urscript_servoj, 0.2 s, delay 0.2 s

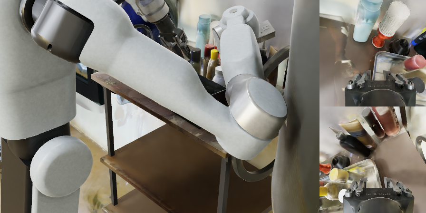R joints -15 48 -30 99 132 -21 61, 588 -114 417, 50 29 -82, -21 -88 -43, 41. L joints -4 -39 55 -99 -137 18 -55, 587 142 415, 49 -19 -85, 11 -95 27, 32. Camera -340 -889 1056, 53 67 -52, 78 -62 0
servoj([-0.2595, 0.8301, -0.5225, 1.7312, 2.3000, -0.3602, 1.0619]) # right
rq_move(151) # right
servoj([-0.0750, -0.6720, 0.9624, -1.7364, -2.3985, 0.3183, -0.9560]) # left
rq_move(174) # left

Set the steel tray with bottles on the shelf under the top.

servoj([-0.2815, 0.8565, -0.5458, 1.6790, 2.2503, -0.3642, 1.0094]) # right
rq_move(149) # right
servoj([-0.0393, -0.6994, 0.9759, -1.6881, -2.3587, 0.3074, -0.9135]) # left
rq_move(176) # left
